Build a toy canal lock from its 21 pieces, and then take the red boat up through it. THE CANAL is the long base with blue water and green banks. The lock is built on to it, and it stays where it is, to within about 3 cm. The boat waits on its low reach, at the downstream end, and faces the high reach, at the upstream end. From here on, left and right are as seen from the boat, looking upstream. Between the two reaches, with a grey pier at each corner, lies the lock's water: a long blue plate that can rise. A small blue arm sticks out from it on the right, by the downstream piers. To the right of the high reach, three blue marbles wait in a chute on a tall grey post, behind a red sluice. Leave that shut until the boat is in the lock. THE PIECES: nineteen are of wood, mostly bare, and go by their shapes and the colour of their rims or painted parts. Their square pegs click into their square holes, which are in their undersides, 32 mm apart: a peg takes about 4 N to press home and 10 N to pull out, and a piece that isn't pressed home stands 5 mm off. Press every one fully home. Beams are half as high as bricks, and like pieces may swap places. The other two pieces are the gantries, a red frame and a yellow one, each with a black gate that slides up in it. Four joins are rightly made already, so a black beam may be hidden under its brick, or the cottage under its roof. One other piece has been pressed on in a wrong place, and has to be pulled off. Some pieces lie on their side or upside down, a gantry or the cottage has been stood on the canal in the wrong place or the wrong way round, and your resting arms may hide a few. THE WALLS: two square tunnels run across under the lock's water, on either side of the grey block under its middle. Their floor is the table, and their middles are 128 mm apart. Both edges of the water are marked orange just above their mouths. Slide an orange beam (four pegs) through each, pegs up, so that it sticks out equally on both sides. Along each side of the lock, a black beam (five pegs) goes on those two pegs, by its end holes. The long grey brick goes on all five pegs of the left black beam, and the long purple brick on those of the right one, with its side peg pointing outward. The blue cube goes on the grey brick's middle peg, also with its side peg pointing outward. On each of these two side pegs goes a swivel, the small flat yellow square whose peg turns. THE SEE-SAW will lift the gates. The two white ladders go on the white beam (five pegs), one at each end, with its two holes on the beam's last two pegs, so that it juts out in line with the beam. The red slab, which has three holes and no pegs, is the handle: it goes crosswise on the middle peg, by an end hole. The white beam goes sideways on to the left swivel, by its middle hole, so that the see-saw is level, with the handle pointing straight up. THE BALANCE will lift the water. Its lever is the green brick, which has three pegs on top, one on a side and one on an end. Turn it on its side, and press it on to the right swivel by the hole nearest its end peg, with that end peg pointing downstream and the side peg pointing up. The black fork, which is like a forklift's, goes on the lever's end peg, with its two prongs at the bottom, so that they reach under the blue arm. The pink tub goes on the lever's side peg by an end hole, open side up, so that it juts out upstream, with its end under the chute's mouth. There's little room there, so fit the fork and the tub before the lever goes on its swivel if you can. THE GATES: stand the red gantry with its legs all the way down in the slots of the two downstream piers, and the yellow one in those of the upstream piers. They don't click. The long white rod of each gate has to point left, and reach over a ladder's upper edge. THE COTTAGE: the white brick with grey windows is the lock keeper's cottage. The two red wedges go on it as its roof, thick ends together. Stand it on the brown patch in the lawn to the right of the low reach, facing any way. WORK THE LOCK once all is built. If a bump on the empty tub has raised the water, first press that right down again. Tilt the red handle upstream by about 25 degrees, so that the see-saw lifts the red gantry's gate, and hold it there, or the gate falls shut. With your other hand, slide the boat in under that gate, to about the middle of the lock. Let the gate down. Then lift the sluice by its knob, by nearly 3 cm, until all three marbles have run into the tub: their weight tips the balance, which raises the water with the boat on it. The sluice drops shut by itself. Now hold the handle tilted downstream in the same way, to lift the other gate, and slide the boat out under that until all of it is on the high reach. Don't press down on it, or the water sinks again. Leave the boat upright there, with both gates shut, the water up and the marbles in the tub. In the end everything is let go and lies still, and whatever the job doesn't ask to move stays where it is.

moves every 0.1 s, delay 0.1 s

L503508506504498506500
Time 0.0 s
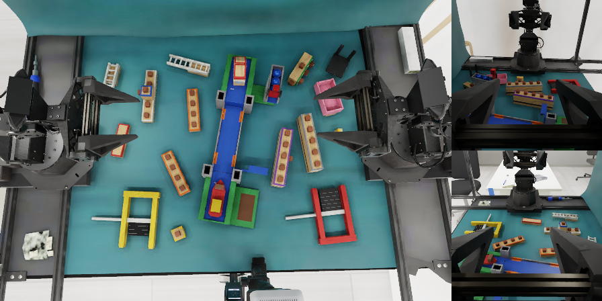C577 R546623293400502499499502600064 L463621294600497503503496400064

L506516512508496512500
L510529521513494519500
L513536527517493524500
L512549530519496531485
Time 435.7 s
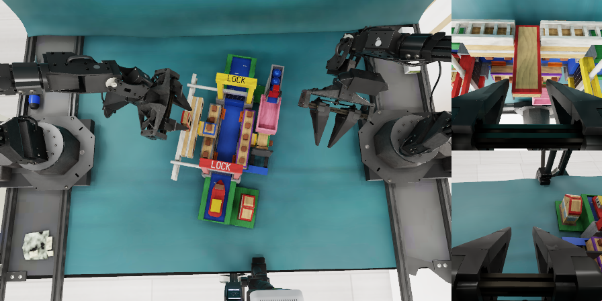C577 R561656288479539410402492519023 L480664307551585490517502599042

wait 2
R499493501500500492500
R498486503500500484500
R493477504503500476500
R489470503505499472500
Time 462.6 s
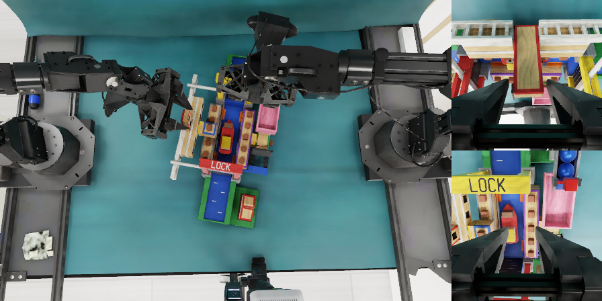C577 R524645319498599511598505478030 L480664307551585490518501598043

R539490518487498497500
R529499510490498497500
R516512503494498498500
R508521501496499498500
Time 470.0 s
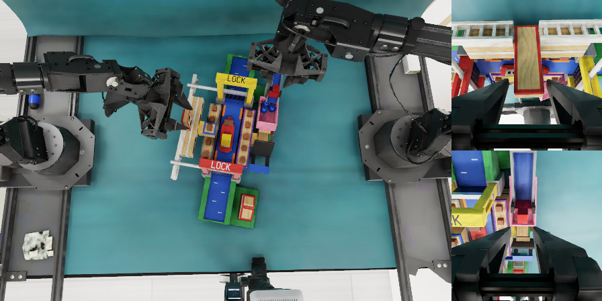C577 R533647323499600500598501481024 L480664307551585490518501598043

R500476500
R500478500
R500487500
R500495500
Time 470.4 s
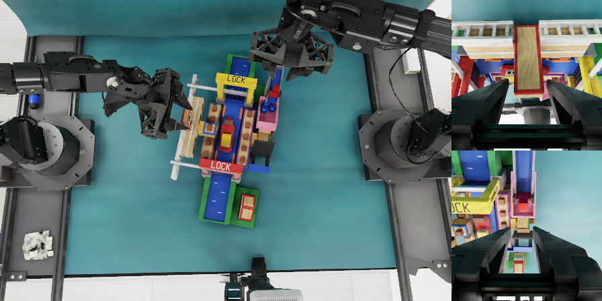C577 R533641323499600500598501481024 L480664307551585490518501598043

hold
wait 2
R492504498500501500500
R485507495499502500500
R474516486
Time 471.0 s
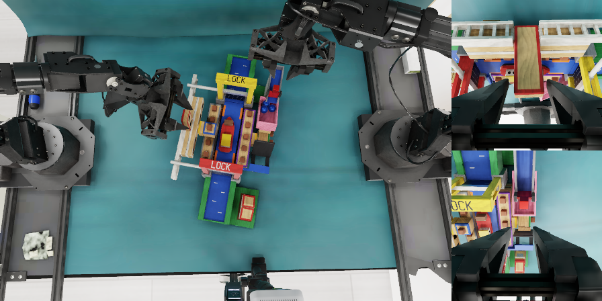C577 R532640323498600500598502479024 L480664307551585490518501598043

R466524476497500499500
R459530463497498500486
R455534456497498500486
R456537450496498499492
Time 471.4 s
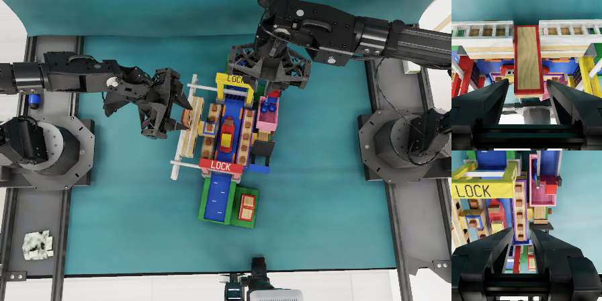C577 R519648313497600497598502478011 L480664307551585490518501598043

R459539447496498499500
R465537450497499499500
R471536453497499499500
R480536464
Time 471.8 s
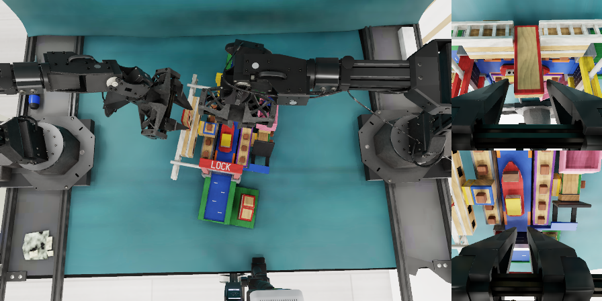C577 R506659296497600493598502479011 L480664307551585490518501598043

R488537474
R494532486
R499530491
R502522495
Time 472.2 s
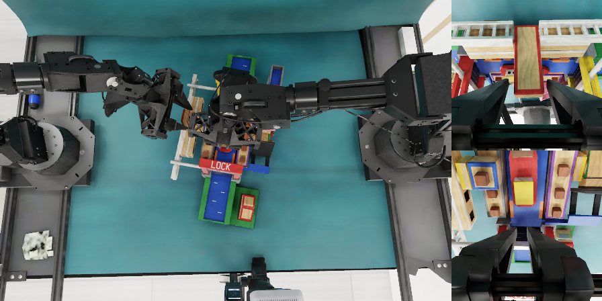C577 R502668291495600492598503480011 L480664307551585490518501598043

R504516496500500497500
R504511496500499497500
R505509497500499497500
R504509496
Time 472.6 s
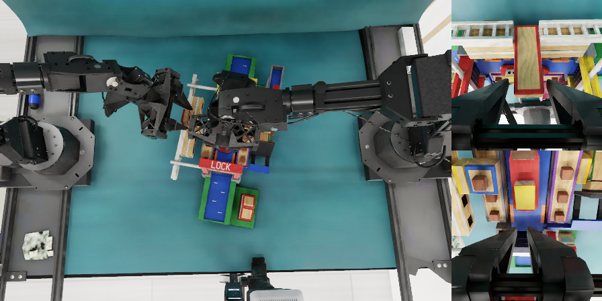C577 R502669291496600492598503480011 L480664307551585490518501598043

R505509496
R504507497
R502504497
R501502499
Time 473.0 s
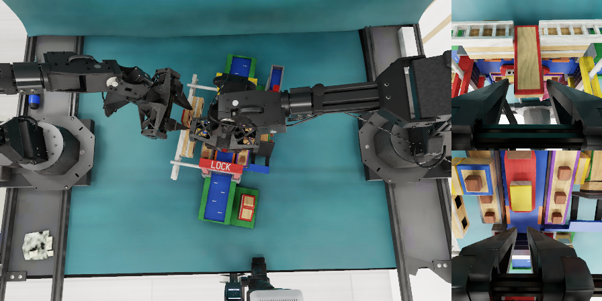C577 R503671290498600492598501480011 L480664307551585490518501598043

hold
hold
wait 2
R498505500 L499499495
R497511499 L499499491
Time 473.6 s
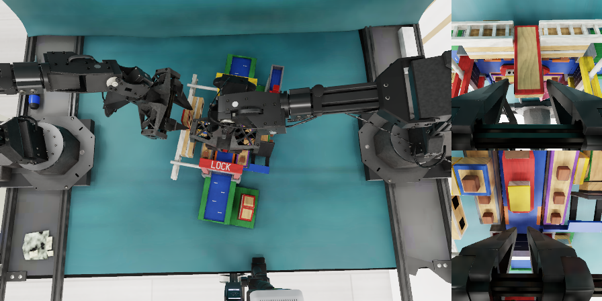C577 R503672290498600492598500480011 L480664307551585490517501598043

R498515499 L498499488
R499516498 L498498487
R499515498 L497498487
R499513498 L497499486
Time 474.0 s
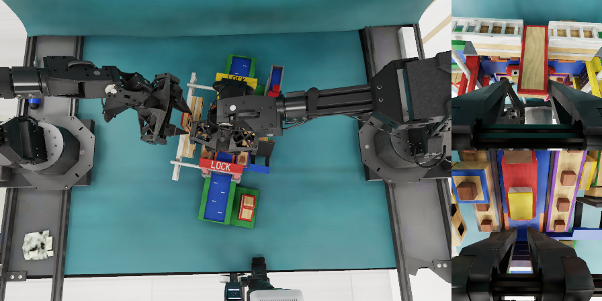C577 R502678289498600492598500480011 L480664303551585490517501599043

R499508498 L497499486
R499503499 L497499486
L497500490
L498500493
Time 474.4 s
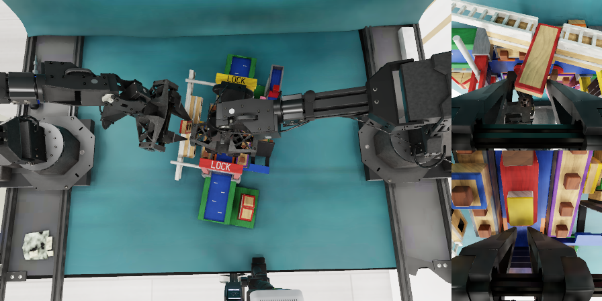C577 R502679289498600492598500480011 L479664300551585490517501599043

L499499496
L498499497
L499499497
L499499497
L499499497
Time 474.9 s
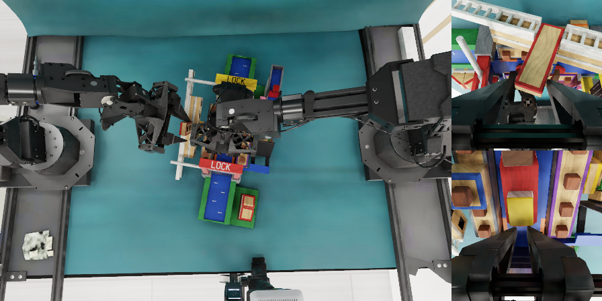C577 R502679289498600492598500480011 L479664300551585490517501599043

L499500498
hold
hold
hold
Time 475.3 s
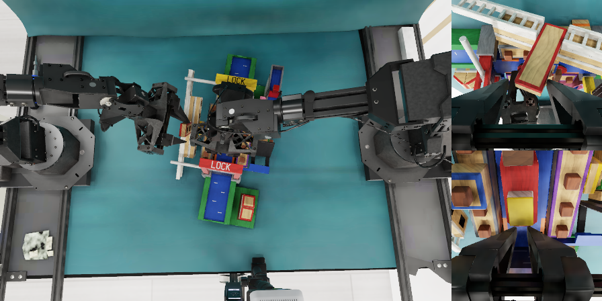C577 R502679289498600492598500480011 L479664299551585490517501598043

hold
R501499506499500500500
R503500512
R504500519
R506500525
R506498527
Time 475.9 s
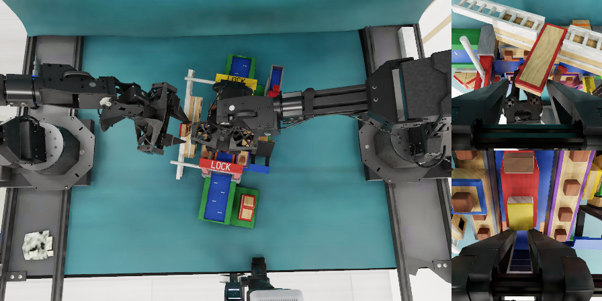C577 R503680292499600491598499482011 L479664299551585490517501598043

R506497527
R506496526
R506495527
R506494528502502501500
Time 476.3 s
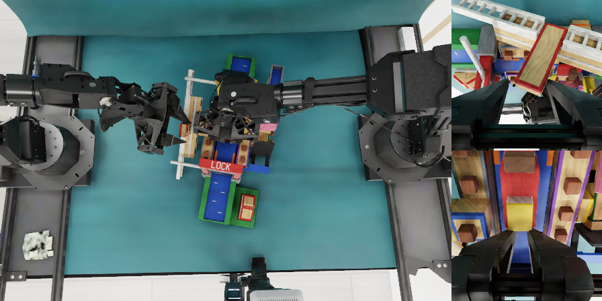C577 R505681300500600491598499482011 L479664299551585490517501598043

R506493529503502501500
R506493528509501500500
R505493528515501499500
R506494533520502497500
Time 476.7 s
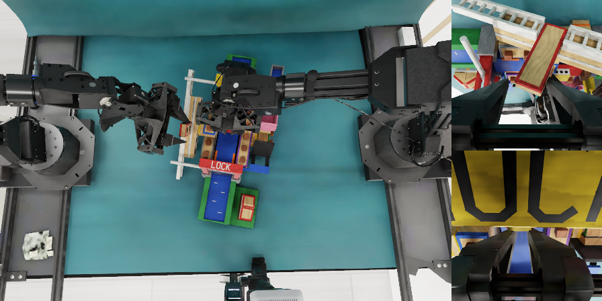C577 R506681306501600499598499482011 L479664299551585490517501598043

R505493528521502497500
R505493524521500497500
R503494521522499497500
R503495521522500497500
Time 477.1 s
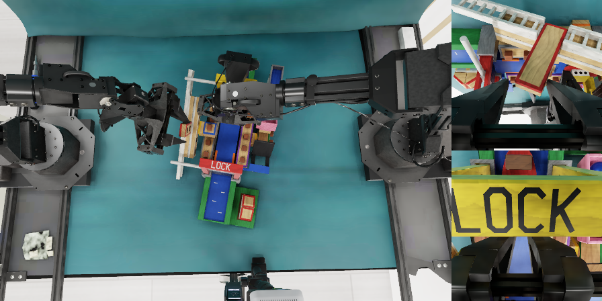C577 R508679316505596527598500480011 L479664299551585490517501598043

R504497521522500496500
R504499519518500497500
R504499517515500497500
R504500512509500498500
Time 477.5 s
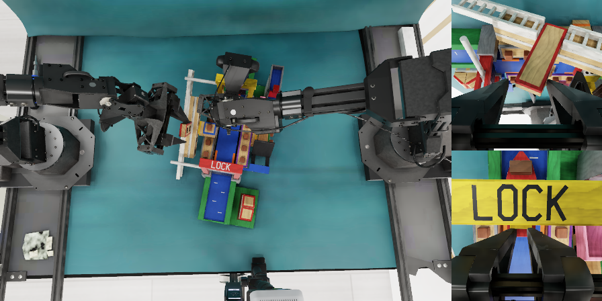C577 R508679321507589545598502481011 L479664299551585490517501598043

R504500507505500498500
R503501505
R503501503
R503501503
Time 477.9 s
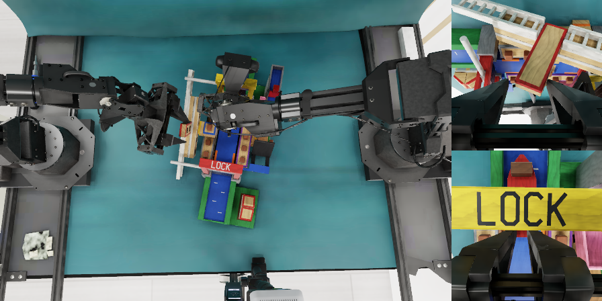C577 R508679322508588546598501481011 L479664299551585490517501598043

R503501502
R502501502
R502501501
hold
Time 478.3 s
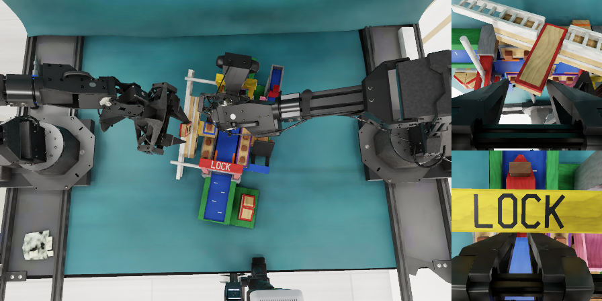C577 R509679322508588547598501481011 L479664299551585490517501598043

hold
hold
R499495495
R498491490
R496482486
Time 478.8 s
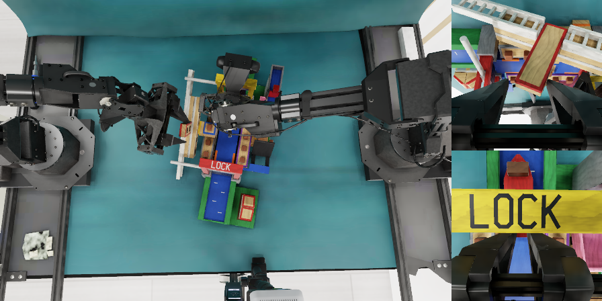C577 R510679321510587548598499481011 L479664299551585490517501598043

R494474484
R494479489
R495484495
R495487499499500504500
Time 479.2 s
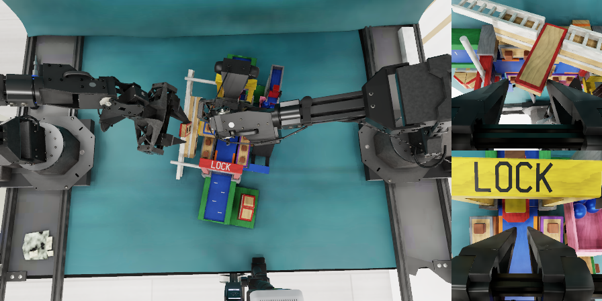C577 R509676317512587548598498480011 L479664299551585490517501598043

R495488499499500504500
R496488500499500503500
R495488500499500504500
R496490500
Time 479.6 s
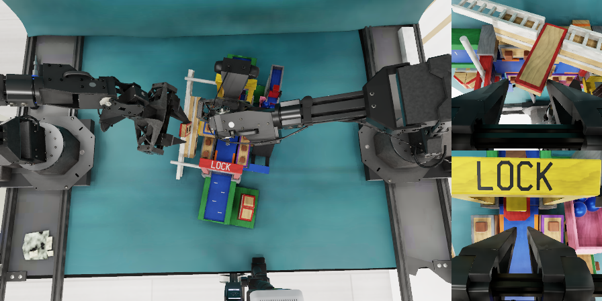C577 R508674317510587547598500480011 L479664299551585490517501598043

R498494501
R499497501
hold
hold
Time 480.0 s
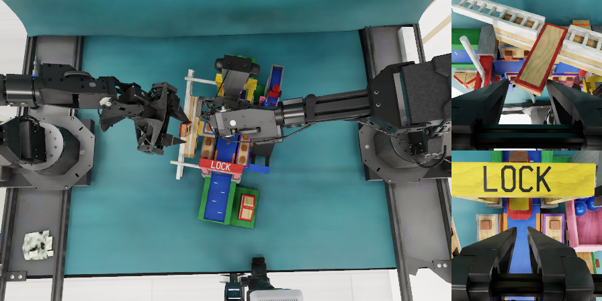C577 R508673317509588547598501480011 L479664299551585490517501598043

hold
R499487504500502499500
R497474508499504500500
R498469509499505499500
R499470509499505499500
R500474506498503498490
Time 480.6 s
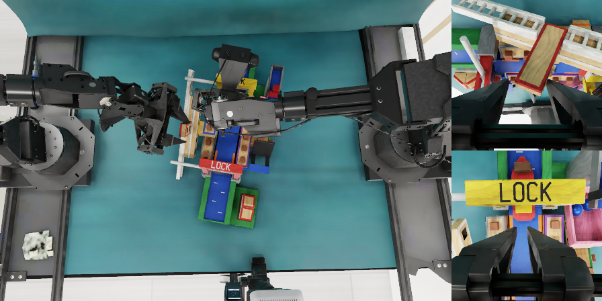C577 R507663319511588546597500477011 L479664299551585490517501598043

R500477504498503498490
R502475504497503498500
R502473504496503498500
R505469508491506496500
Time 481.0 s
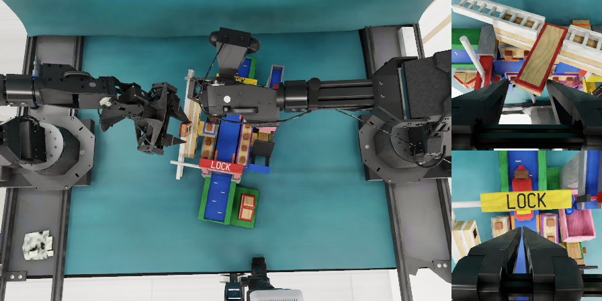C577 R507652320514590541597497474000 L479664299551585490517501598043

R508465509485509495500
R512476516473511492500
R514491521463512490500
R514503525456510493500
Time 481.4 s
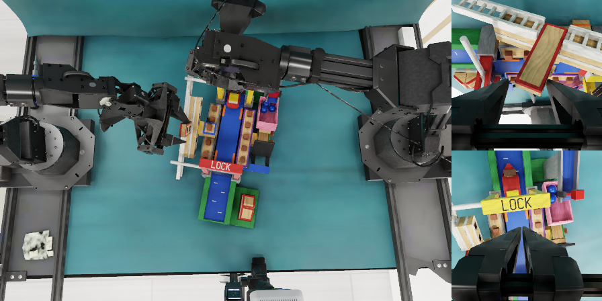C577 R510642323521597514593484468000 L479664299551585490517501598043

R514508527452507497500
R504528529456503502500
R495547529461501506500
R488561523473500506500
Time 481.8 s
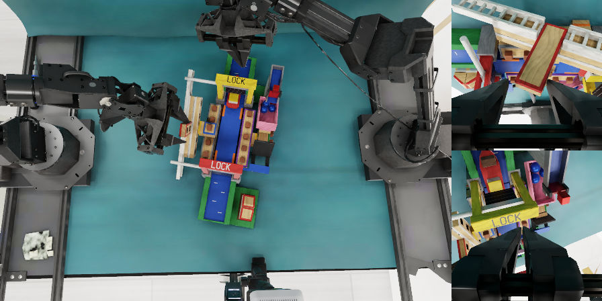C577 R513650336518590461593471477000 L479664299551585490517501598043

R485565517482500505500
R490557505489500502500
R496549497493500500500
R500536492495500499500
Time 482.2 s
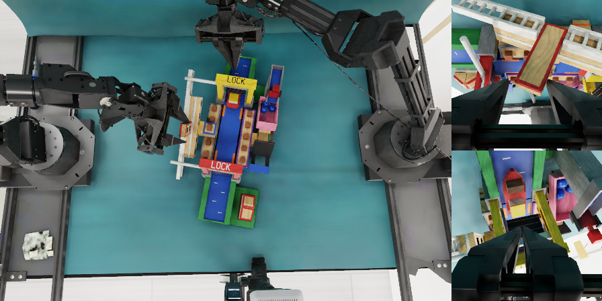C577 R509666339513586451595474481000 L479664299551585490517501598043

R503529490497500498500
R503519491497500498500
R502510493
R501503495
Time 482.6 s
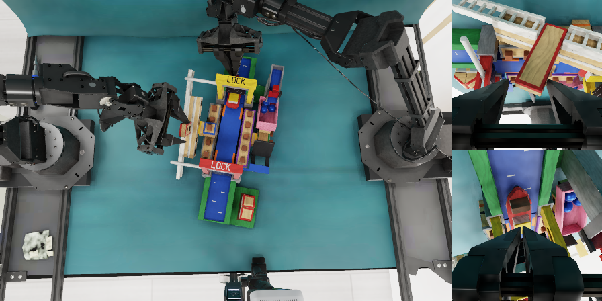C577 R510671338514586450594473481000 L479664299551585490517501598043

R501502495
R501502495
R501502495
R500502496
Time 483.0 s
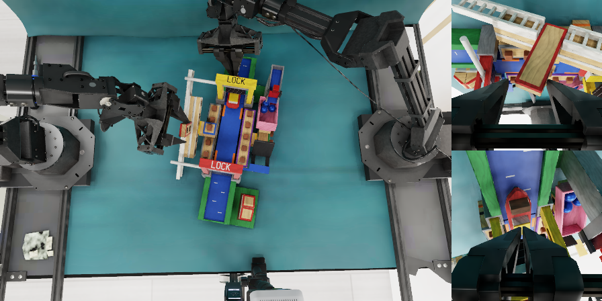C577 R510672338514585450594473481000 L479664299551585490517501598043

R500501496
R500501497
hold
hold
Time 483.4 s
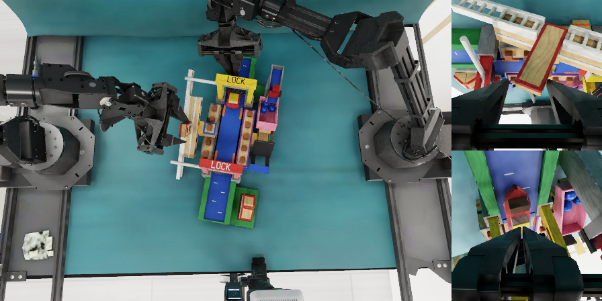C577 R510672337515585449594472481000 L479664299551585490517501598043

hold
R499504497
R498508493
R499512489
R500512489
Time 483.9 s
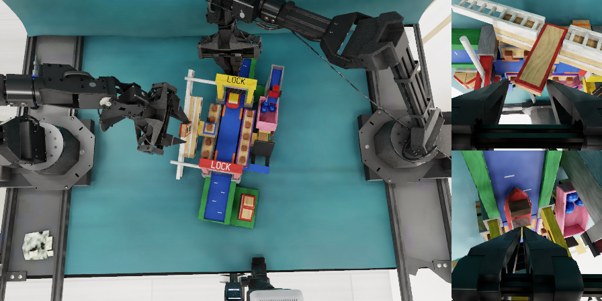C577 R510675335515584448594471481000 L479664299551585490517501598043

R501509491
R502506494
R501501497
hold
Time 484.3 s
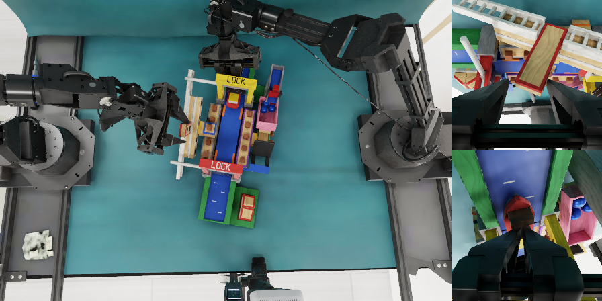C577 R510679332515584448594471481000 L479664299551585490517501598043

R499496499
R499496500
R499496500
R499497500
hold
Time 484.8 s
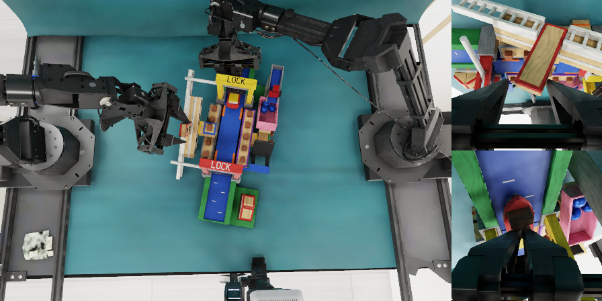C577 R510679332515584449594472481000 L479664299551585490517501598043

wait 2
R501500506
R502499512502500500500
R504500519507499499500
R505501523512498498500
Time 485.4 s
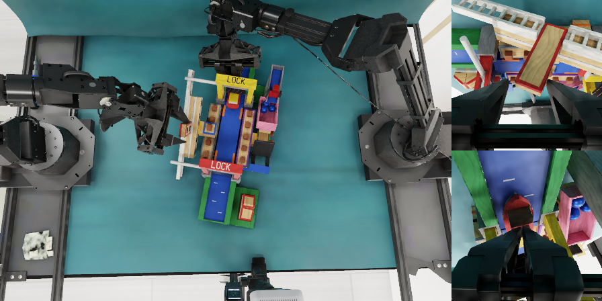C577 R510678334516586451594472482000 L479664299551585490517501598043

R506501525511498498500
R505501526509498499500
R505501525505500499500
R505501526
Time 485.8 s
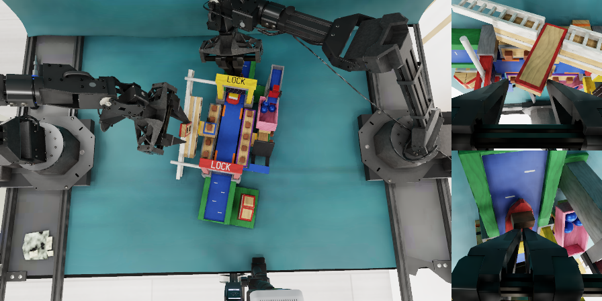C577 R512677341518591462595473482000 L479664299551585490517501598043

R506504524
R506508521
R505511514
R503511508
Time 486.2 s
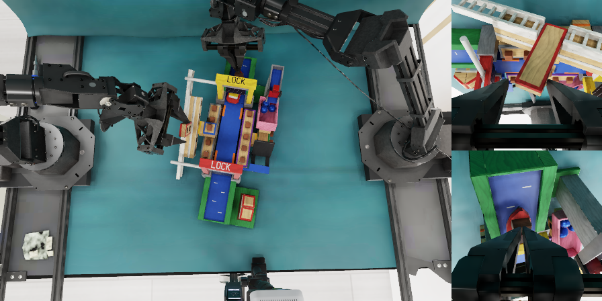C577 R513676345518591462595474481000 L479664299551585490517501598043

R502511504
R502510504
R502510504
R502510504
R502509504
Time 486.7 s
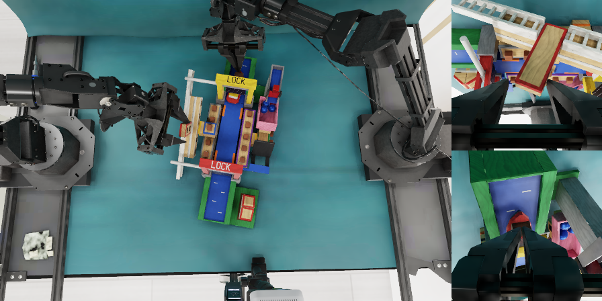C577 R513677346518591462594473481000 L479664299551585490517501598043

R501505504
R501503502
hold
hold
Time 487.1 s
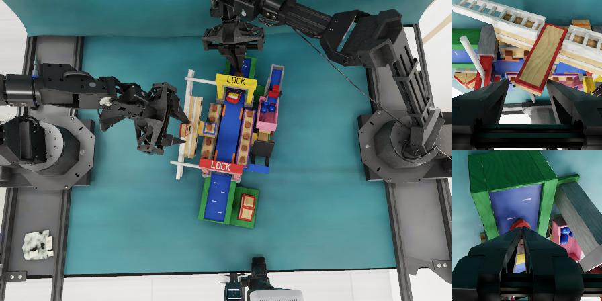C577 R513678347519590462594472481000 L479664299551585490517501598043

hold
R499496498
R498491498
R495482502
R493476506
R495484505
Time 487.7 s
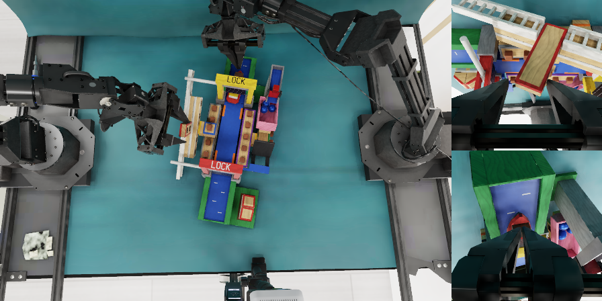C577 R512673348519590462594472482000 L479664299551585490517501598043

R498492502
R499498500
hold
hold
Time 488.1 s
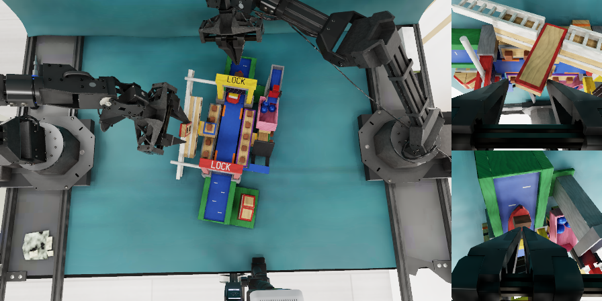C577 R512672348519590462594472482000 L479664299551585490517501598043

R501497502498495503500
R502497504496489504500
R502494502494480509500
R501491498493473512500
